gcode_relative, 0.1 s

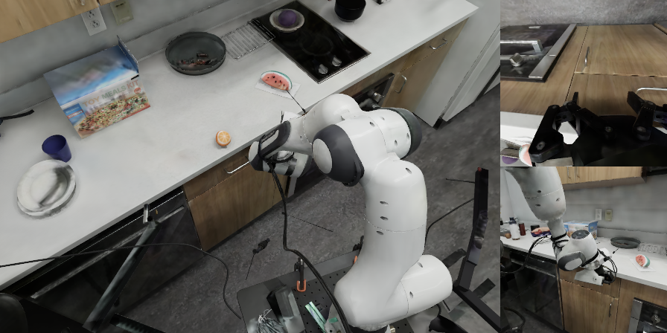R 639 8 143, 47 2 -88, -27 95 -12, 87. Camera -86 351 1239, 51 -17 -84, -32 -95 0

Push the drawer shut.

G91 G1 X-0.5 Y0.0 Z0.5
